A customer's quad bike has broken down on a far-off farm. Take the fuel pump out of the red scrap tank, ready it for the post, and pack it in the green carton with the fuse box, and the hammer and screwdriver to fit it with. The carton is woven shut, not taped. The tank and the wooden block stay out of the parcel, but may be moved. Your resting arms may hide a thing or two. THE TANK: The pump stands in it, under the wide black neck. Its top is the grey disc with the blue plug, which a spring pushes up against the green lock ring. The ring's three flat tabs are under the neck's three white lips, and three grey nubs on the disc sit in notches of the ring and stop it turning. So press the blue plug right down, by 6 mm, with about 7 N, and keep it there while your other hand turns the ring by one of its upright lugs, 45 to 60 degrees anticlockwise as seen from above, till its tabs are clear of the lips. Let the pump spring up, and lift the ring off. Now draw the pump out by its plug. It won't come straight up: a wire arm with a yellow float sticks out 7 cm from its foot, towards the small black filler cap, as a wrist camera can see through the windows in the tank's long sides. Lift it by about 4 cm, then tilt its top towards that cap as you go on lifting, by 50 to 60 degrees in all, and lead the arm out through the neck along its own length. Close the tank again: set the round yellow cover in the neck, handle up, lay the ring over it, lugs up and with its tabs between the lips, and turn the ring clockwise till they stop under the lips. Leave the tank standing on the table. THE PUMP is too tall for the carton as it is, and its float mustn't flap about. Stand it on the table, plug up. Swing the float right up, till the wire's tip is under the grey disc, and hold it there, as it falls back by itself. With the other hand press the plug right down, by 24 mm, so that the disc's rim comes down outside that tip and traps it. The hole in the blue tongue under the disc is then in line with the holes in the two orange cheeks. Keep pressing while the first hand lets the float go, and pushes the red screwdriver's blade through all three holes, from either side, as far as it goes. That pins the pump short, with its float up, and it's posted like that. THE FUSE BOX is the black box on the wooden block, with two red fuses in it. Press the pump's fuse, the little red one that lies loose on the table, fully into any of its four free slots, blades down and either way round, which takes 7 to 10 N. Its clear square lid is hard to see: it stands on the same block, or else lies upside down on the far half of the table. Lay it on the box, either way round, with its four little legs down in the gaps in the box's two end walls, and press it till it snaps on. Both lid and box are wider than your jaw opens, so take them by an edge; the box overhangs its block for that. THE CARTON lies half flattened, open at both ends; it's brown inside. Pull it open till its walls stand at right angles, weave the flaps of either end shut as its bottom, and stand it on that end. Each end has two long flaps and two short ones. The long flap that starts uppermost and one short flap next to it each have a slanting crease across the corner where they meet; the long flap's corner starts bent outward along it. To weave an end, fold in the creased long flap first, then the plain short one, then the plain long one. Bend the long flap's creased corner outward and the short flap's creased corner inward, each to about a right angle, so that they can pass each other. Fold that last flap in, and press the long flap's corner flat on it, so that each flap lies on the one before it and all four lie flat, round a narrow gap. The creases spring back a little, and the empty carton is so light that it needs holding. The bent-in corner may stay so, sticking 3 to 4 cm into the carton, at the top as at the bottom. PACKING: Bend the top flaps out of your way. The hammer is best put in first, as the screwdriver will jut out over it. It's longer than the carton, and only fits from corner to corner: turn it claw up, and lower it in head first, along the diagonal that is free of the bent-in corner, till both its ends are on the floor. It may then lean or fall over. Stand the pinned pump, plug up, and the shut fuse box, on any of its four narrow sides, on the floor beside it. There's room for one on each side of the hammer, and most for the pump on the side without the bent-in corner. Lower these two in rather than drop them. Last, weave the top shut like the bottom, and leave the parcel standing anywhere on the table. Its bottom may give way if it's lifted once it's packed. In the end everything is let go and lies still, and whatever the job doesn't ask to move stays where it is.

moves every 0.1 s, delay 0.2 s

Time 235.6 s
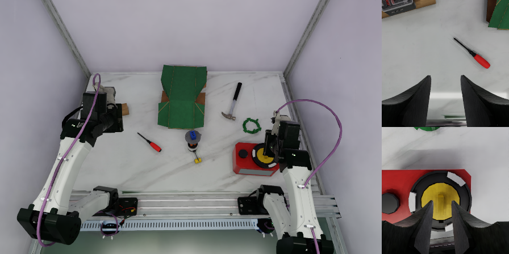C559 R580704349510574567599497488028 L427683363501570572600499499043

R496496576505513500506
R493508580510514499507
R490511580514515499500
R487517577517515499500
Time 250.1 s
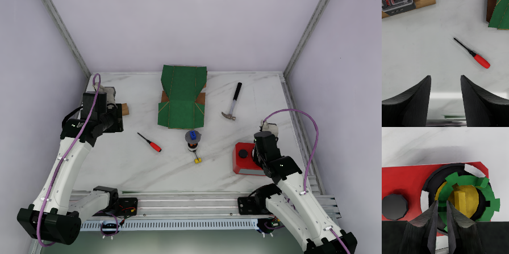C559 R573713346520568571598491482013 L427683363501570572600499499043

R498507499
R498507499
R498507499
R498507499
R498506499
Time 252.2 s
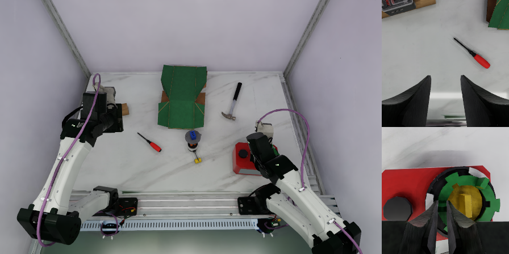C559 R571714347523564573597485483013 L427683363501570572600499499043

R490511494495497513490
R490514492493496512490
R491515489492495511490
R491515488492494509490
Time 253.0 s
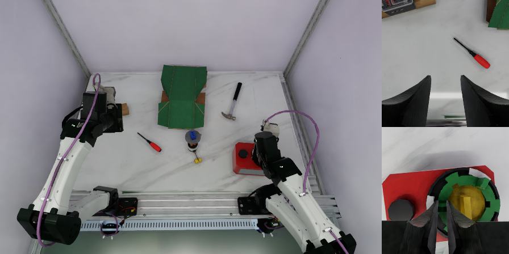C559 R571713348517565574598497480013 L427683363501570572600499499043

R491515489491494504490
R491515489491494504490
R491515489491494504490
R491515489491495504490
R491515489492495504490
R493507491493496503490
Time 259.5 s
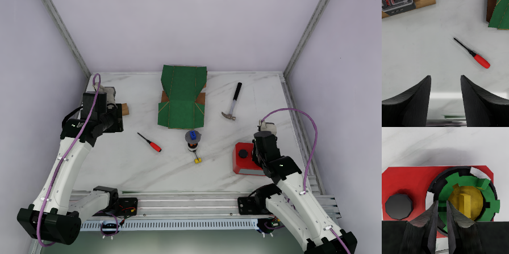C559 R571713347516567573599491486013 L427683363501570572600499499043

R501508495497500499490
R501507495497500499490
R501506495497500499490
R501506495497500500490
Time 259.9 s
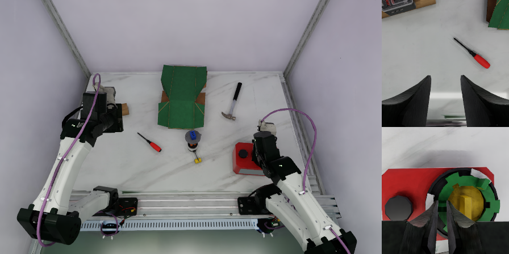C559 R571714347516566573599491486013 L427683363501570572600499499043

R501506495497500500490
R501506495
R501506495497500500490
R501506495497500500490
R499506496497500500490
R497506496497500500490
R495506496497500500490
R494504497
R492504497
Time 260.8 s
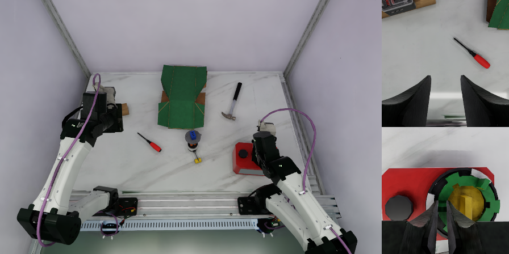C559 R571714347516566573599490487013 L427683363501570572600499499043

R490503498497500503490
R490503498498500503490
R491503498498500504490
R491504496497499507490
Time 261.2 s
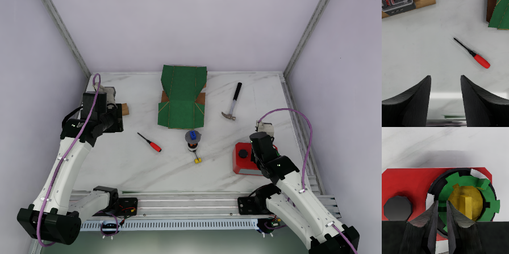C559 R571714347520565573598486486013 L427683363501570572600499499043

R492506494496499510490
R492507493495499512490
R491509491493498513490
R492512490492497513490
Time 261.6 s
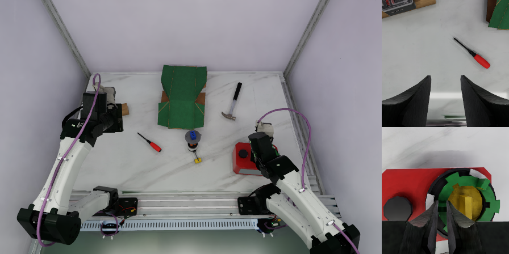C559 R571714347520565573598487485013 L427683363501570572600499499043

R492513488492496512490
R492512488492495510490
R492513488491495506490
R492514488491495504490
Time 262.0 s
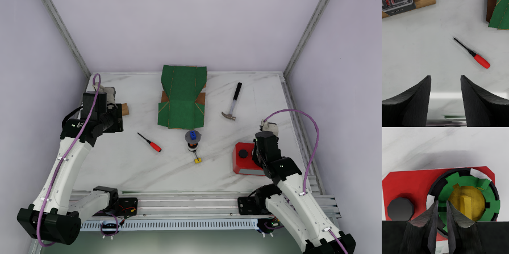C559 R571713348515566574598497483013 L427683363501570572600499499043

R492514488491495504490
R492514488491495504490
R492514488491495504490
R492514488491496504490
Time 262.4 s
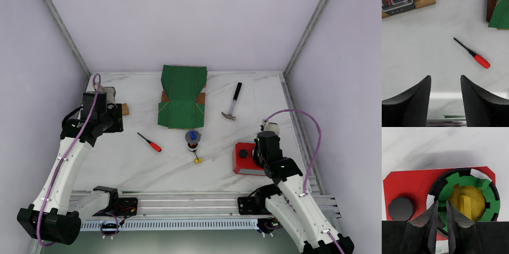C559 R571713348514566574599498484013 L427683363501570572600499499043

R491514488492496504490
R494506490493497503490
R496499492495498502490
R499489495496499501490
R501480497498500499490
R502478498497498496490
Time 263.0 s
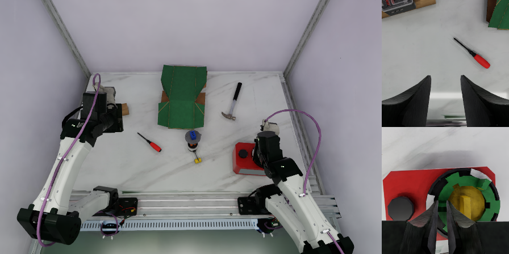C559 R571713348513566574599497485013 L427683363501570572600499499043

R502478498498496493490
R502484498498497494490
R502488498499498496490
R503490499
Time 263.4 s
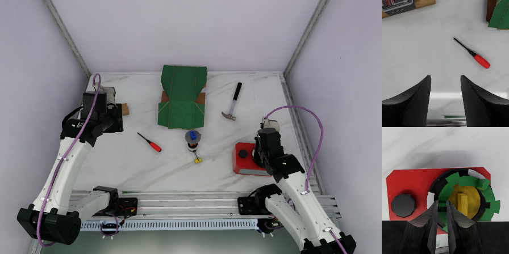C559 R571709347514568572599494486013 L427683363501570572600499499043

R502490500
R502489501
R502489501
R501489501
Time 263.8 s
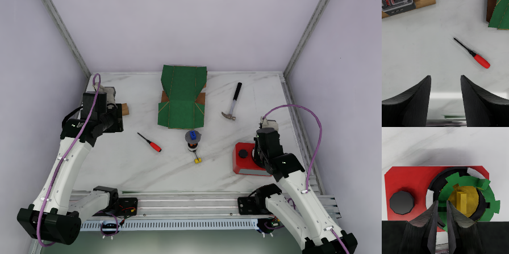C559 R571709346515569571599492488013 L427683363501570572600499499043

R501489501
R501489501
R501489501
R501489501
R501489501
R501489501
R501489502
R501490502
R501494501
R501497500
R501497500
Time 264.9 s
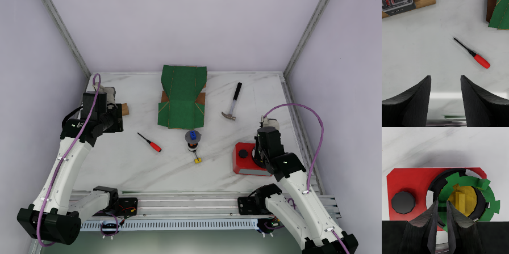C559 R571707347514568572599492488013 L427683363501570572600499499043

R500497500
R500497500
R500497500
R501497501
R500497501
R500497501
R500497501
R500501500
R500504500
R500508500
R501512500
R500516499
R500517499
R500516499
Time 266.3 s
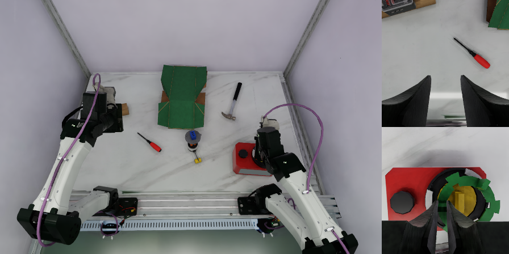C559 R572708347515569571599491488014 L427683363501570572600499499043

R500514500
R500514500
R500514500
R500514500
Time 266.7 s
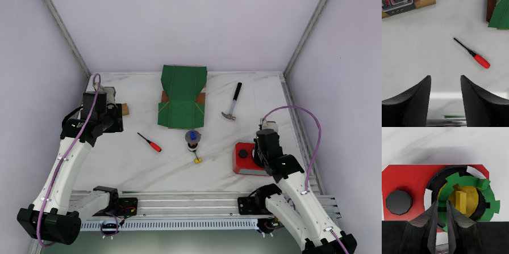C559 R572711346515569571599491488014 L427683363501570572600499499043

R499514500
R499512500
R499510500
R500508500
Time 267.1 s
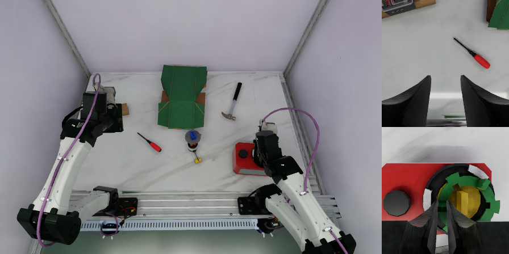C559 R572713346515569571599491488014 L427683363501570572600499499043

R500508500
R500508500
R500509500
R500509500
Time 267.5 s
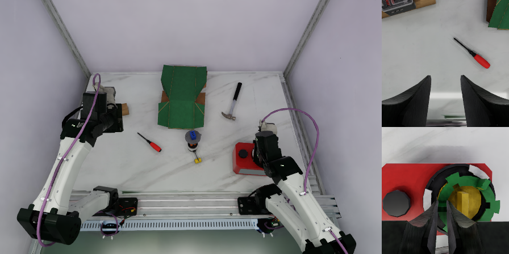C559 R572713346515569571599491488014 L427683363501570572600499499043

R500509500
R500509500
R499509499
R499509499
R499509497
R500509497
R500509497
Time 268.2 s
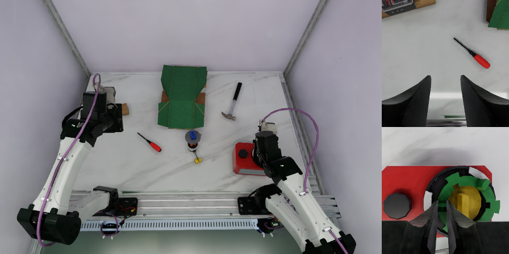C559 R572713347515568572599491487014 L427683363501570572600499499043

R500509497
R500509497
R499509497
R499509496
R500509495497499499490
R500508495497499499490
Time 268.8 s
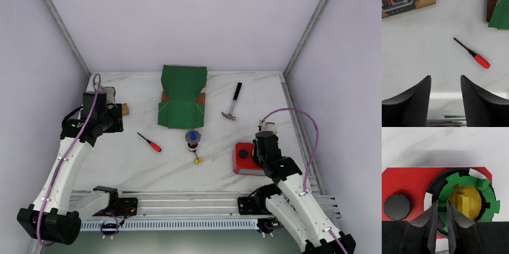C559 R572713347515567573599491487014 L427683363501570572600499499043

R500508495497499499490
R500508495496499499490
R500507495496500500490
R500507495497500500490
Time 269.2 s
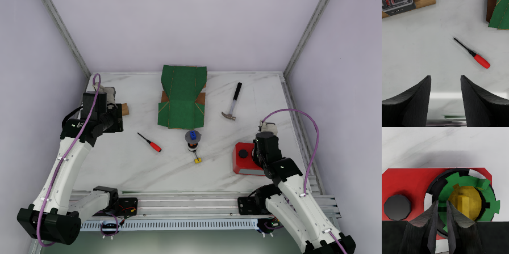C559 R572713347515566574599492487013 L427683363501570572600499499043

R500507495496500500490
R497507495496500500490
R495508495496499500490
R493508496496500500490
R493507496497501501490
R492506496497501501490
R490506497497501502490
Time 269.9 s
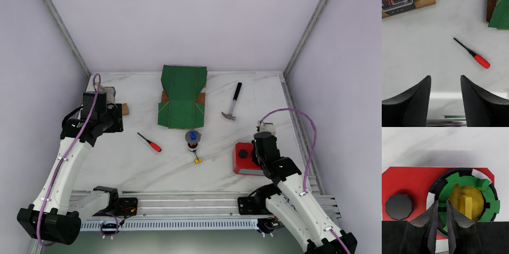C559 R571714347515566574599490489013 L427683363501570572600499499043

R491505497497500503490
R491505497497500504490
R491507495496500508490
R492508493495499510490
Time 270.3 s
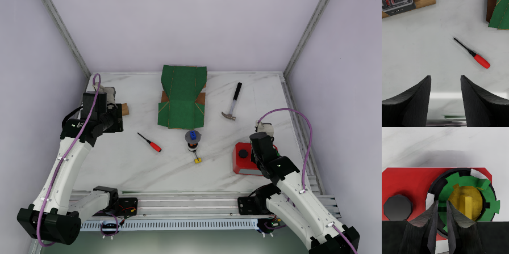C559 R571714347519565574598486487013 L427683363501570572600499499043

R493509492494499511490
R492511490494498513490
R492514488492497512490
R492515486491496511490
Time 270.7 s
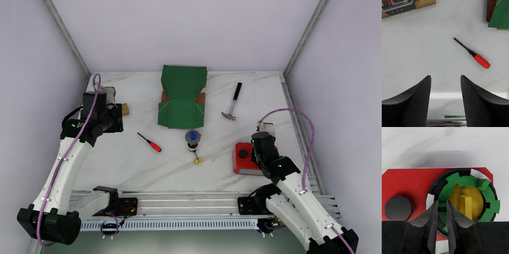C559 R571714347517566573598490486013 L427683363501570572600499499043

R492517486490496508490
R492516486491495506490
R492517487491495504490
R492517487491495504490
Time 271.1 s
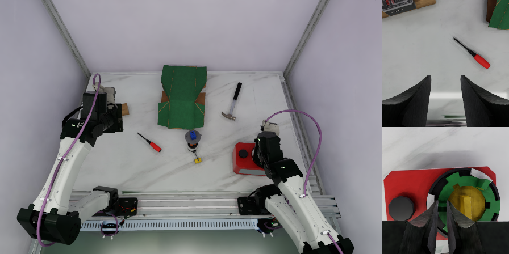C559 R571713348513566574599498485013 L427683363501570572600499499043

R492517487491496504490
R492517487491496504490
R492517487491496504490
R492517487491496504490
